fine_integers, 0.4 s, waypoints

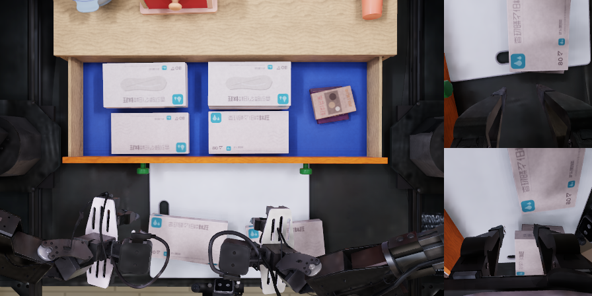R -175 -62 82, 4 34 -94, -100 9 -1, 34. L -163 182 96, -3 -36 -93, -100 8 0, 34. Camera 1 -3 755, -1 1 -100, 0 -100 -1
-17517,-6204,8206,-19328,21100,3240,3435,-16295,18209,9581,19313,-20900,3556,3450

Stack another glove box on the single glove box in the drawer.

-20494,-5104,7640,-19293,21087,3364,3422,-18467,20366,7825,19353,-21200,3515,3402
